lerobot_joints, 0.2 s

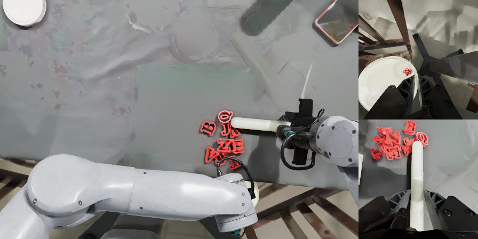R joints -7 -9 -34 -97 21 3 45, 286 -330 25, 1 32 -95, 100 -4 0, 26. L joints 46 -108 17 -69 15 22 -69, 80 -212 -41, -30 -6 -95, -34 94 5, 5. Camera 366 -124 819, -9 4 -99, 4 -100 -5
{"right_j1.pos": -6.8, "right_j2.pos": -9.2, "right_j3.pos": -34.1, "right_j4.pos": -97.2, "right_j5.pos": 21.2, "right_j6.pos": 3.4, "right_j7.pos": 45.3, "right_grip.pos": 31, "left_j1.pos": 45.9, "left_j2.pos": -107.6, "left_j3.pos": 17.1, "left_j4.pos": -68.7, "left_j5.pos": 14.9, "left_j6.pos": 21.6, "left_j7.pos": -69.4, "left_grip.pos": 6}

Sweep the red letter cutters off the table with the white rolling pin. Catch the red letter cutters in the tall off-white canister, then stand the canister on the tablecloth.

{"right_j1.pos": -6.8, "right_j2.pos": -8.5, "right_j3.pos": -34.2, "right_j4.pos": -97.8, "right_j5.pos": 21.0, "right_j6.pos": 3.4, "right_j7.pos": 45.2, "right_grip.pos": 0, "left_j1.pos": 45.9, "left_j2.pos": -107.6, "left_j3.pos": 17.1, "left_j4.pos": -68.7, "left_j5.pos": 14.9, "left_j6.pos": 21.6, "left_j7.pos": -69.4, "left_grip.pos": 0}
